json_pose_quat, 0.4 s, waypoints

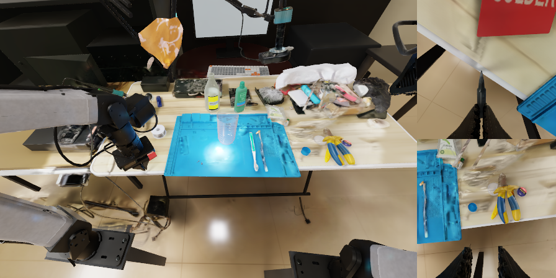R 283 -359 312, 48 -1 -88, -2 -100 0, 23. L 218 224 54, -3 0 -100, 67 -74 -2, 5. Camera -23 -31 511, 62 10 -78, 10 -99 -5
{"right": {"position": [0.283, -0.359, 0.312], "rotation": [0.004, 0.968, -0.008, 0.250], "gripper": 0.023}, "left": {"position": [0.218, 0.224, 0.054], "rotation": [0.007, -0.934, -0.358, 0.013], "gripper": 0.005}}

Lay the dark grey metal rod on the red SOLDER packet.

{"right": {"rotation": [0.004, 0.968, -0.007, 0.250], "gripper": 0.024}, "left": {"position": [0.263, 0.244, 0.049], "rotation": [0.005, -0.938, -0.347, 0.008], "gripper": 0.000}}
